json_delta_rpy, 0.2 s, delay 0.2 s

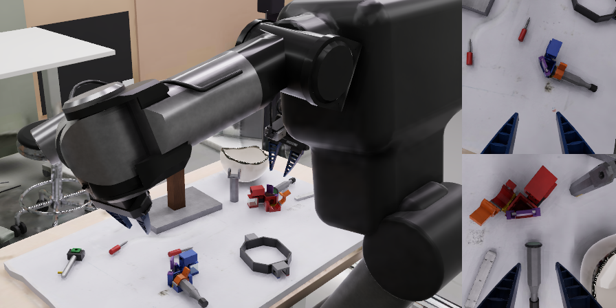R 422 -283 72, 10 25 -96, 97 17 15, 38. L 306 269 169, 13 -48 -87, -97 -26 0, 39. Camera -554 884 768, 65 -65 -40, -71 -70 0

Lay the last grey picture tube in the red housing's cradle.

{"right": {"position": {"x": 0.7, "y": -5.1, "z": -2.8}, "rotation": {"roll": -1.9, "pitch": 1.0, "yaw": -0.2}}, "left": {"grip": 0.38}}
